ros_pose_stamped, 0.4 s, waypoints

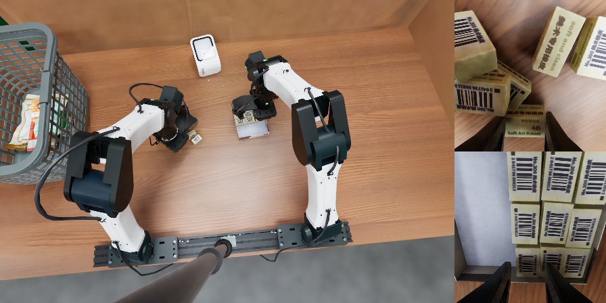R 405 -150 34, -1 -1 -100, 99 10 -1, 27. L 332 147 21, 2 0 -100, -67 -75 -1, 31. Camera 20 -10 824, 32 -2 -95, -9 -100 -1
right_pose: {position: {x: 0.4050, y: -0.1500, z: 0.0336}, orientation: {x: -0.670, y: -0.743, z: 0.006, w: 0.001}}
right_gripper: {position: 0.0273}
left_pose: {position: {x: 0.3321, y: 0.1474, z: 0.0212}, orientation: {x: -0.934, y: 0.357, z: -0.009, w: 0.004}}
left_gripper: {position: 0.0307}

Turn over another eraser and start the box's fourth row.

right_pose: {position: {x: 0.4154, y: -0.1456, z: 0.0888}, orientation: {x: -0.679, y: -0.732, z: -0.049, w: -0.002}}
right_gripper: {position: 0.0298}
left_pose: {position: {x: 0.3398, y: 0.1486, z: 0.0785}, orientation: {x: -0.942, y: 0.331, z: -0.045, w: -0.025}}
left_gripper: {position: 0.0242}
